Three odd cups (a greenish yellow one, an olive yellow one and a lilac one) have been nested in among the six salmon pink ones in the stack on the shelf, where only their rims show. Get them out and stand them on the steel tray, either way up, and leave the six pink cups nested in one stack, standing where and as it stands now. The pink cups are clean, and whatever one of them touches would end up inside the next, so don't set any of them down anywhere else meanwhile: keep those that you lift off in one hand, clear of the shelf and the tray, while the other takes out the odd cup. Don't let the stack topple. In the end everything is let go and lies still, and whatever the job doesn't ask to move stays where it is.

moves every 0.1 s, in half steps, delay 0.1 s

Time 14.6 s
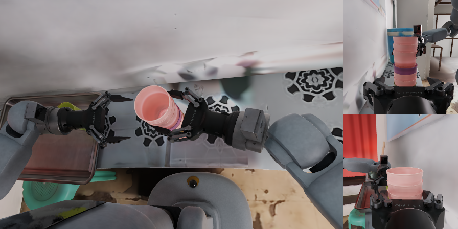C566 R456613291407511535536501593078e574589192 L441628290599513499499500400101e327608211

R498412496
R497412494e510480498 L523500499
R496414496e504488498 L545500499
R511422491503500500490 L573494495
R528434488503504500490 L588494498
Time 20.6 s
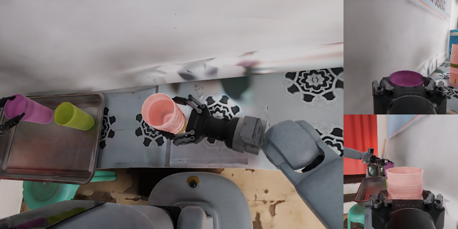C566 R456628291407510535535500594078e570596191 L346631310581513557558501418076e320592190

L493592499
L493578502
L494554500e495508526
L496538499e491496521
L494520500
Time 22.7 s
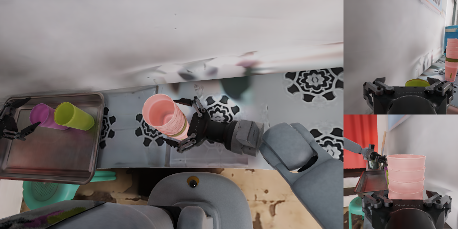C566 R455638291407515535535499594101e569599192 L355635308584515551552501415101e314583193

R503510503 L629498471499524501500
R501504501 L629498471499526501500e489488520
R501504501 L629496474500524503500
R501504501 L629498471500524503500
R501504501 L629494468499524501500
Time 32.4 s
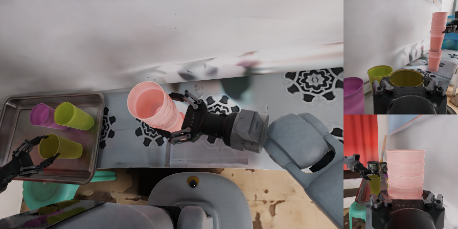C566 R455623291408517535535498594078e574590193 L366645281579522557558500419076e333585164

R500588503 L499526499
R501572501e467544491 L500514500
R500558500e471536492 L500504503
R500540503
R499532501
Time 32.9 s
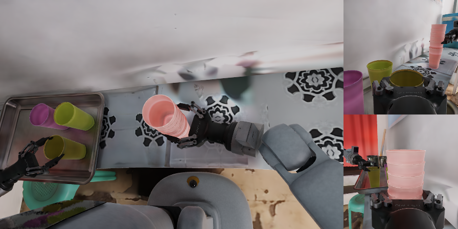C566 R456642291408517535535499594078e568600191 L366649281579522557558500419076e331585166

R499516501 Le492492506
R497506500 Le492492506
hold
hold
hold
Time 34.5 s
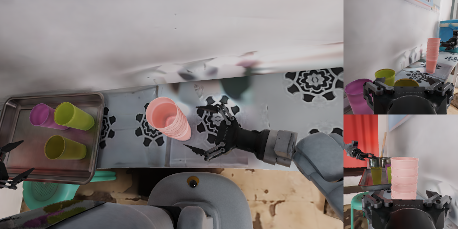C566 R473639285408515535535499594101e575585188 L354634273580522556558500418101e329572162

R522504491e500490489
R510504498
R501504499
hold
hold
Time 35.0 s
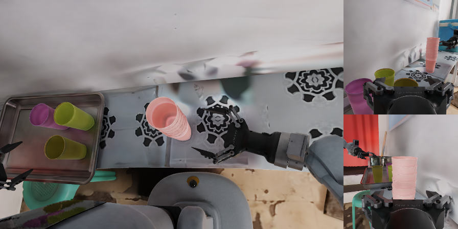C566 R476639283408516535535499594101e576582186 L353634272580522556558500418101e328570162

hold
hold
hold
hold
hold
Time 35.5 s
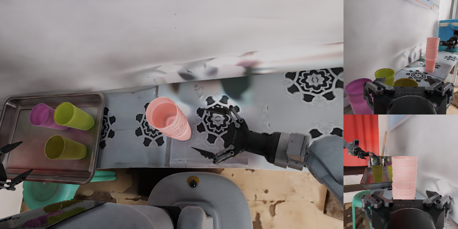C566 R476639283408516535535499594101e576582186 L353634272580522556558500418101e328570162

hold
hold
hold
hold
hold
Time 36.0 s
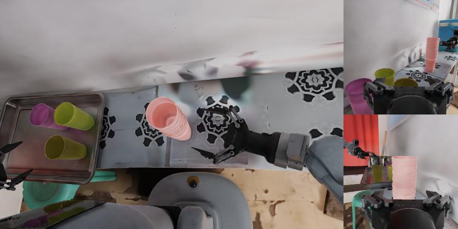C566 R476640283408516535535499594101e576582186 L353634272580522556558500418101e328570162

done
